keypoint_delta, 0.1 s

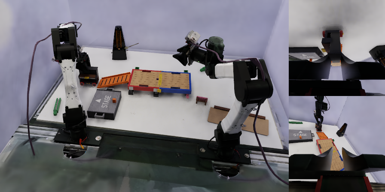R 152 603 1048, -81 -3 58, 54 -39 75, 33. L -302 783 1173, 16 99 2, 11 -4 99, 29. Camera 863, 0 63 77, 100 0 0

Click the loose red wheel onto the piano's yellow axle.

R500500500498502496502498503 L501502500498501486501500515
